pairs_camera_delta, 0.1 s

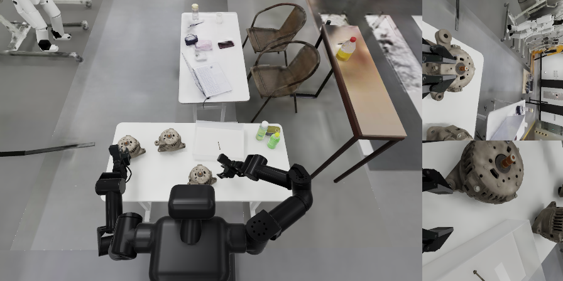R 60 186 1428, -54 17 83, 43 -79 44, 56. L -506 57 1361, -19 -52 83, 98 -16 13, 19. Camera 1430, 3 -49 -87

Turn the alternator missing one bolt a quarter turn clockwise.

R: position x=-7 y=+48 z=-7 rotation rx=-0.3 ry=-4.9 rz=-8.6 grip=+1 | L: position x=+0 y=+0 z=+0 rotation rx=+0.0 ry=+0.1 rz=+0.0 grip=+1
